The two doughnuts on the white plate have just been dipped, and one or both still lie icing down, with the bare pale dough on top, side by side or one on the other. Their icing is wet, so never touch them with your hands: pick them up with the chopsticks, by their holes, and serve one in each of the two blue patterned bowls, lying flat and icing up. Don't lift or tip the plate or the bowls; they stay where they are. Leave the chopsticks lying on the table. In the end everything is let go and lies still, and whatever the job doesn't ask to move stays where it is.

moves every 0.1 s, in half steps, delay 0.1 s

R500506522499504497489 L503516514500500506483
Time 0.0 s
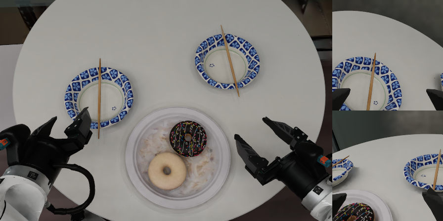C565 R548655309445526579584518552073e552641185 L455645313512546588590457510072e404618189

R501514541498508495489 L505532526500500515483
R496516559498510495483 L509546536499500519474
R496518565496512494488 L512554541500502522482
R496516565496512494494e510518539 L512552541500502522491
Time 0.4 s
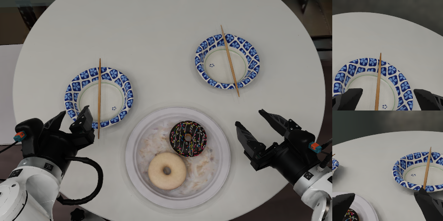C565 R549659320453531583588515544051e551644191 L456653320506546588595470509040e408624195

R495516567497512492488e513518542 L512554539498502521484
R493520566497512492489 L511554543500500522485
R493518566496510494494 L510552540500500522492
R496518565496510494488 L512554535499500519500
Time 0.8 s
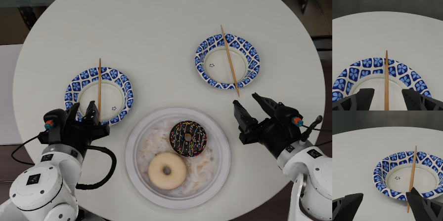C565 R549663333463536586593511535040e551647200 L458664328499547588599486509025e414631203

R496518569497512492489 L510554534497500518500
R494518564496512494495 L510554530498502516500
R491518565496512494494 L504542523500500511500
R495522567496512494494 L505534515499500508500
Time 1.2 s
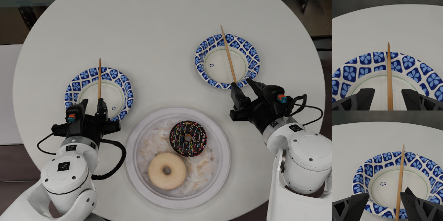C565 R549667345473540587596507527028e549649210 L459673334494547588600496509025e418634209

R493520562498510495500e498502553 L506526513500502506500
R494522552498510495500e502502544 L503514508
R496524543495508496500 L501506503
R494520536497506497500
